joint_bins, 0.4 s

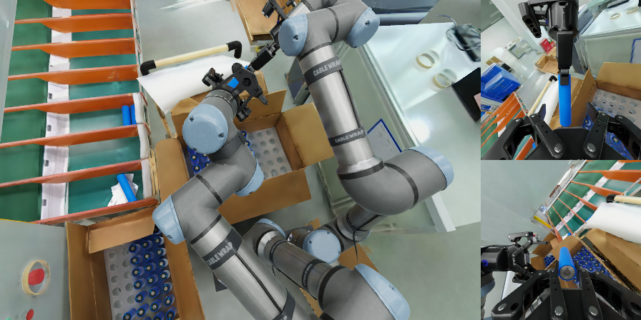R joints -78 -106 -56 -114 140 -43, 540 36 551, -23 74 -63, 70 -33 -64, 35. L joints -59 -63 -106 -66 48 77, 493 89 548, 71 -36 -61, -68 -59 -43, 88. Camera 96 220 1083, 32 -18 -93, -23 -97 11

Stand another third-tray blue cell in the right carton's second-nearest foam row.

128 128 128 128 128 128 0 132 86 164 114 144 109 255
